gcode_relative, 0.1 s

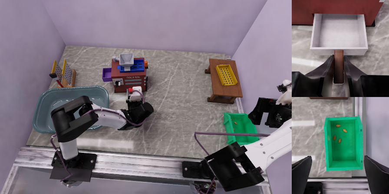R 191 -480 245, 70 0 -71, 0 -100 -1, 85. L 324 49 43, 92 16 -35, 17 -99 0, 14. Camera -104 -37 849, 49 3 -87, 7 -100 1

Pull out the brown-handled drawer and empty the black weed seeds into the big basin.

T1 G91 G1 X0.0 Y0.0 Z0.0 A0.0 B0.0 C0.0 S86.0
T2 G91 G1 X2.8 Y1.2 Z-0.8 A0.2 B-0.1 C-0.1 S0.0
